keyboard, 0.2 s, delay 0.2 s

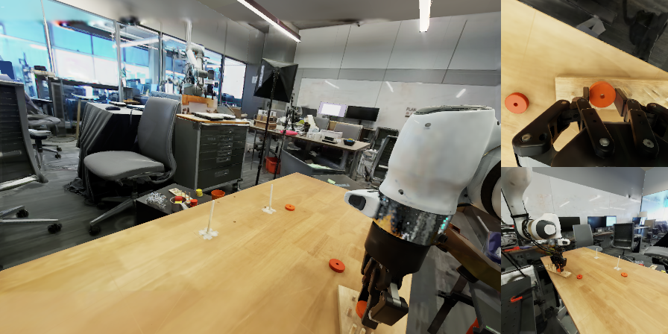R 249 317 264, 0 100 0, -34 0 -94, 36. Camera 359, 4 30 95, 99 -13 0

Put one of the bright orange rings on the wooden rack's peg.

> a4 f2 x36
